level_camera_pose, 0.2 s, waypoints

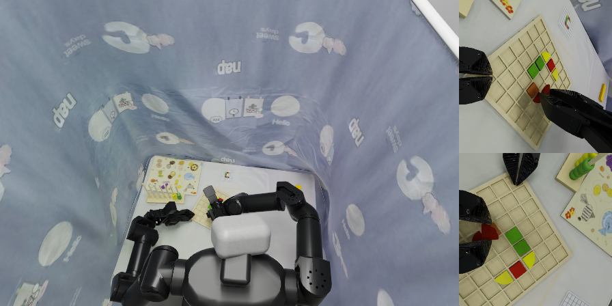R -72 1387 482, -19 93 32, 87 1 49, 24. L -185 1423 479, 74 61 28, 35 1 -94, 0. Camera 1438, 1 85 52, 100 -1 0
R482847371481593532587501549024 L454856370574561528535501406000

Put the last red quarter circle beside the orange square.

R481847372476592531578499562000 L453857369574562528535500406000
